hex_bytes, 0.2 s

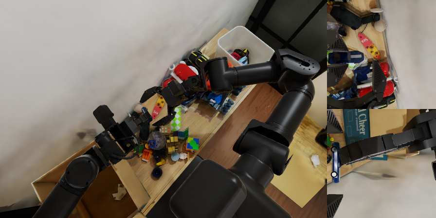R -81 741 259, -80 46 -39, -47 -7 88, 108. L -75 718 245, 32 76 56, 74 -57 35, 23. Camera 966, 0 93 36, 100 0 0

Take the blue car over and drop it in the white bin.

7EF7DC7FF80080080035C8047FD800800800800F39
